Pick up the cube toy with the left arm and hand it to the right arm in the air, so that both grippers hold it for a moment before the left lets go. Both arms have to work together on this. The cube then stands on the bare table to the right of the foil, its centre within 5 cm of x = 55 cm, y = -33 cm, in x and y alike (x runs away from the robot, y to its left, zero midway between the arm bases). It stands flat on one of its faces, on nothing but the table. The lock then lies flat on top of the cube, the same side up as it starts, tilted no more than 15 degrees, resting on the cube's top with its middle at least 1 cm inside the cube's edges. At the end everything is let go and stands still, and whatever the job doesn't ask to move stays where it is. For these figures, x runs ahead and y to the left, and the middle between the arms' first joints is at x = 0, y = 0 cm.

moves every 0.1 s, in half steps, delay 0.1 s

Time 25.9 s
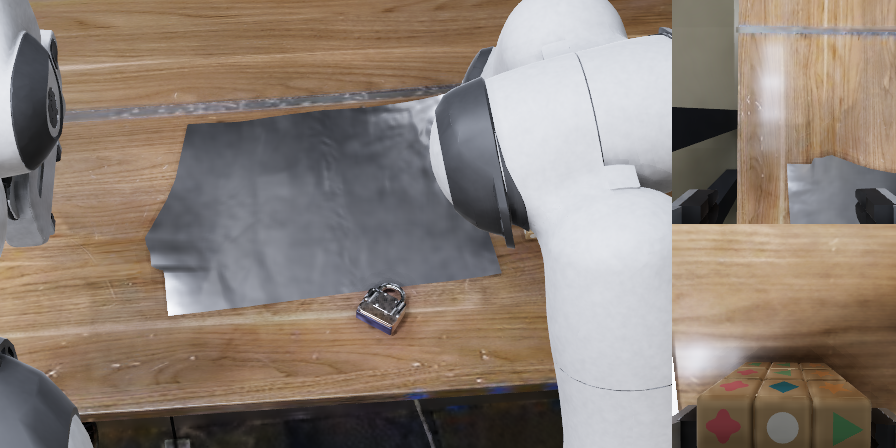C556 R574768433500600499600500509077e548634357 L433703393500600500491500600077e451608283

R500496504
hold
R500470498
R500444498
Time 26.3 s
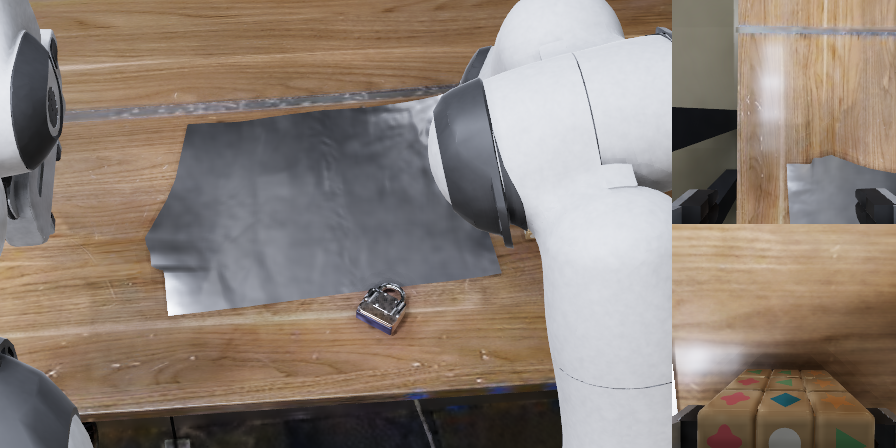C556 R574768434500600500600500509077e548633357 L433702394500600501491499600077e451608283

R497406494500502500500
R493374487
R467358466496514500500
R444356442496522502500
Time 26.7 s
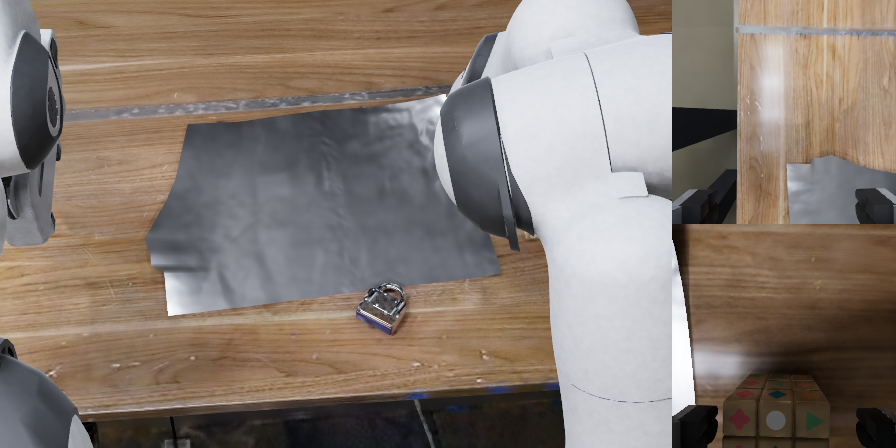C556 R574755437501600502600499508077e549628351 L433702394500600501491499600077e451608283

R422394420496526502500
R411432406494526503500
R412464400494524501500
R418484401492524501500
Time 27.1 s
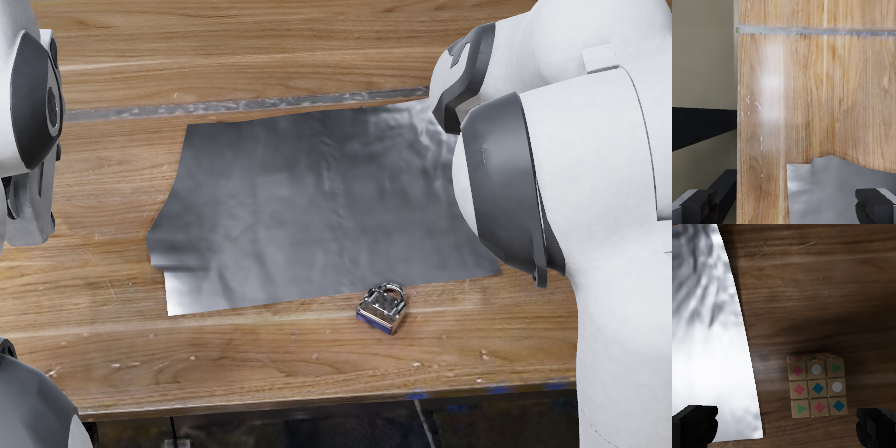C556 R562742431500600502600500497077e550619339 L433702394500600501491499600077e451608283

R421492405494524499500
R423496410496524500500
R422498414498522500500
R422498414498522500500
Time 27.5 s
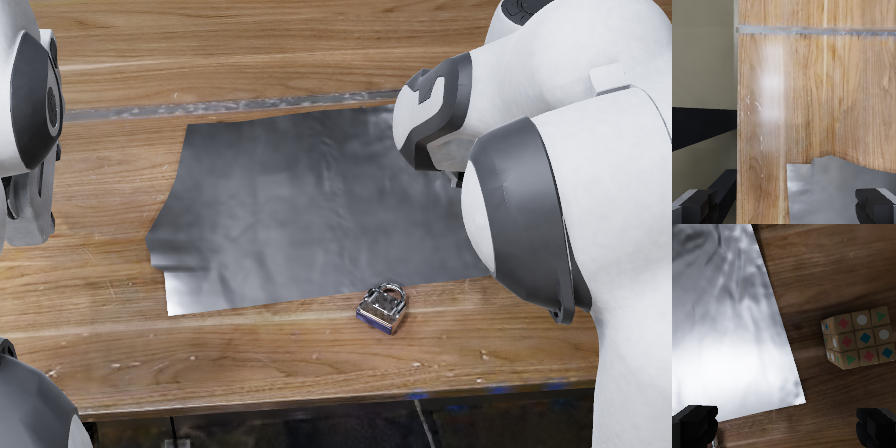C556 R550742422500600500599500486077e550616332 L433702394500600501491499600077e451608283

R422498416500522500500
R422498416500522500500
R422500416500522500500
R422500416500522500500
